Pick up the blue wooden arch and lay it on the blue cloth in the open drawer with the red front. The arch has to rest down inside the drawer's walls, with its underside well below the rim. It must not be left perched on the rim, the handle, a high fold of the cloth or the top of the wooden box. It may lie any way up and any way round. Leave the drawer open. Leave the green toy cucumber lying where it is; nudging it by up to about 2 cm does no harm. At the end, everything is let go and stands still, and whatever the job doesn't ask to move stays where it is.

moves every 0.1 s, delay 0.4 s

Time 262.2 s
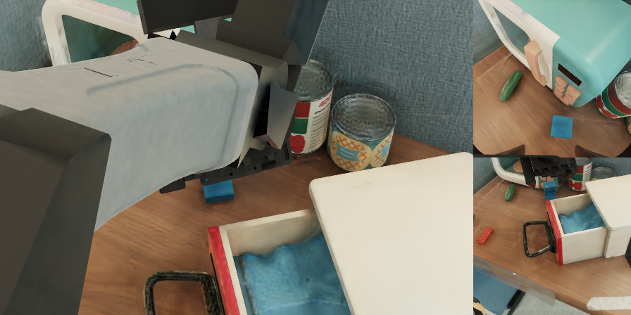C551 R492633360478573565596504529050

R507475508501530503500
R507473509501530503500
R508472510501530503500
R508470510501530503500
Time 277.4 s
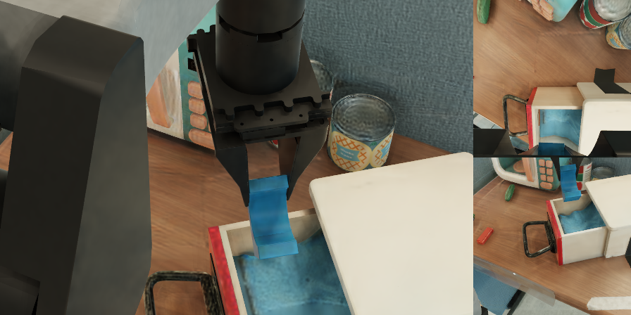C551 R504616338498600505598501519026

R504513488494499499490
R504510490495499500490
R504508493497499500490
R503507494
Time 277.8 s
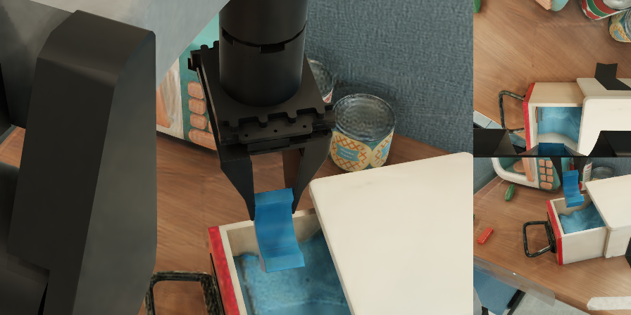C551 R505618336500600500598500520026

R503507494
R503507494
R503506495
R503503498
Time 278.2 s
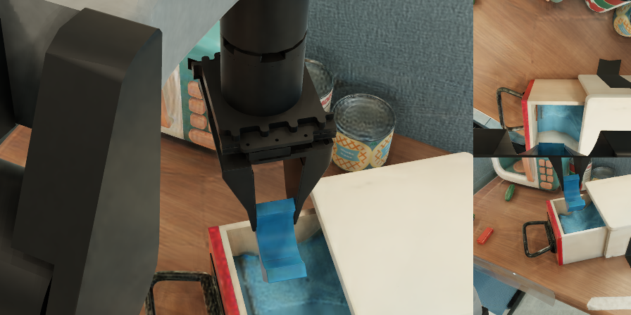C551 R506619335500600497598501520026

R502502501
R501501502
R501501502
R501500503
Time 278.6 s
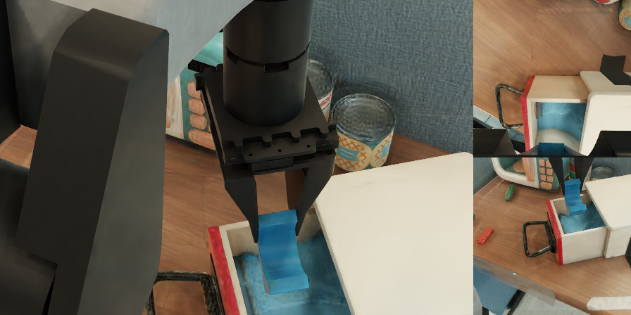C551 R506621333499600494598502521026

R501500503
R500500502
hold
hold
